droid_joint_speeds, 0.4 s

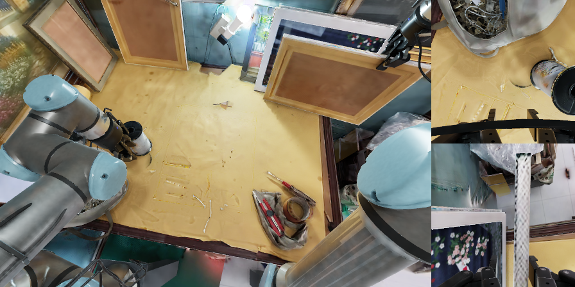R joints 66 -61 58 -97 -88 -101, 741 -473 329, 18 -4 -98, -96 21 -18, 40. L joints 75 -104 127 -120 -95 56, 401 307 186, 9 -12 -99, 94 34 5, 44. Camera 153 6 776, 46 5 -89, 11 -99 0

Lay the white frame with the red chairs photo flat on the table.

[0.19, 0.00, -0.04, 0.12, -0.03, 0.18, 0.63, 0.54, -0.04, 0.14, 0.05, 0.15, 0.77, 0.49]
